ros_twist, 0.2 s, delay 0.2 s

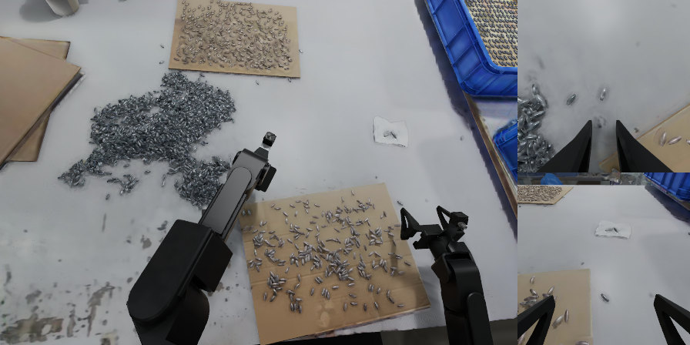R 444 -234 92, 94 0 -35, 0 -100 1, 99. L 577 196 55, 25 -14 -96, -51 -86 -1, 24. Camera 259 284 820, 39 -12 -91, -8 -99 10

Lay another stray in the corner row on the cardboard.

right_twist: {linear: {x: 0.000, y: 0.000, z: 0.000}, angular: {x: 0.00, y: 0.00, z: 0.00}}
right_gripper: {position: 0.099}
left_twist: {linear: {x: 0.059, y: -0.018, z: -0.014}, angular: {x: 0.02, y: 0.05, z: -0.65}}
left_gripper: {position: 0.026}
